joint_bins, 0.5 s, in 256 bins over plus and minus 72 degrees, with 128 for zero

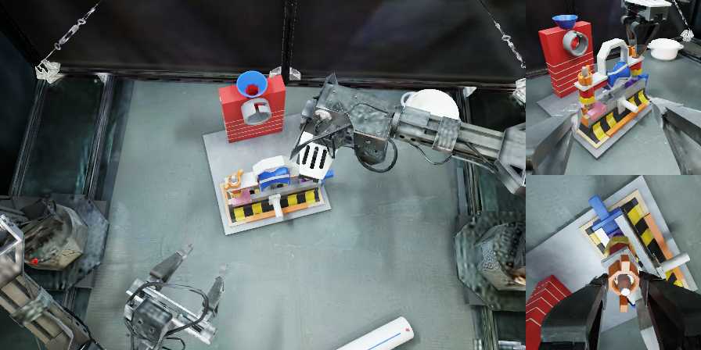R joints -22 16 -7 1 80 173, 153 -55 157, -1 -1 -100, -97 24 1, 24. L joints -46 14 27 74 101 -136, -57 126 210, 89 -46 -7, -46 -89 4, 59. Camera -180 24 943, 36 2 -93, 5 -100 0

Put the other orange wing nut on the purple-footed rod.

128 128 128 128 128 127 156 128 128 128 128 128 128 255
